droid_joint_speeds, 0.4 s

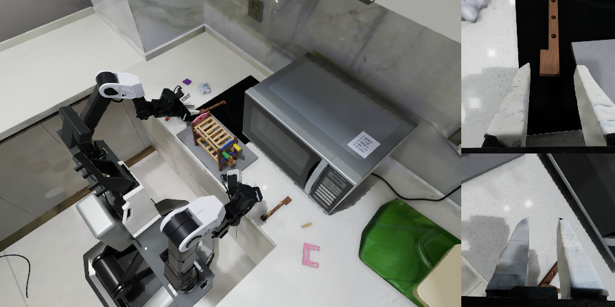R joints 2 104 -19 -53 18 -46, 363 -262 118, 80 34 -49, 58 -65 50, 26. L joints -19 133 -41 -61 7 -9, 465 208 45, 86 -14 -49, -16 -99 1, 38. Camera 37 -514 989, 35 39 -85, 74 -67 0

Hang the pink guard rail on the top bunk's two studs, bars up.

[-0.26, 0.08, -0.11, 0.24, -0.54, 0.90, 0.73, 0.00, 0.00, -0.01, 0.01, -0.01, 0.00, 0.62]
